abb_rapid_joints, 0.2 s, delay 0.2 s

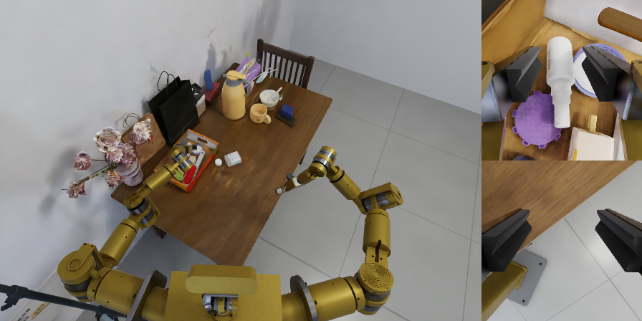R joints -19 53 46 -94 65 109 34, 496 -245 135, 25 18 -95, 42 -91 -6, 64. L joints 16 87 -22 -28 -32 57 -52, 812 284 50, 66 5 -75, 6 -100 0, 42. Camera -124 -40 1334, 55 1 -83, 3 -100 1
T_ROB_R: MoveAbsJ [-19.3,53.4,46.2,-94.3,65.3,109.0,33.6], vmax, fine, tool0;
T_ROB_R: g_MoveTo 63.6;
T_ROB_L: MoveAbsJ [16.0,86.5,-22.1,-27.8,-31.5,56.9,-52.1], vmax, fine, tool0;
T_ROB_L: g_MoveTo 41.8;

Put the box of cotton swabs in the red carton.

T_ROB_R: g_MoveTo 64.3;
T_ROB_L: MoveAbsJ [12.3,83.9,-24.2,-36.9,-32.3,64.5,-50.0], vmax, fine, tool0;
T_ROB_L: g_MoveTo 47.3;
